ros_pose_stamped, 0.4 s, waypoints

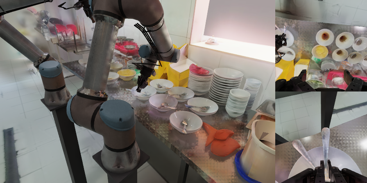R 433 37 68, -33 17 -93, 45 89 0, 10. L 379 365 470, 48 0 -88, -3 100 -1, 88. Camera -281 -689 598, 61 63 -47, 72 -70 0
right_pose: {position: {x: 0.4331, y: 0.0366, z: 0.0678}, orientation: {x: -0.225, y: -0.956, z: -0.046, w: 0.185}}
right_gripper: {position: 0.0100}
left_pose: {position: {x: 0.3787, y: 0.3649, z: 0.4705}, orientation: {x: -0.014, y: 0.969, z: -0.002, w: 0.247}}
left_gripper: {position: 0.0876}

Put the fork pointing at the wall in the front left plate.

right_pose: {position: {x: 0.4330, y: 0.0363, z: 0.0579}, orientation: {x: -0.224, y: -0.955, z: -0.047, w: 0.186}}
right_gripper: {position: 0.0001}
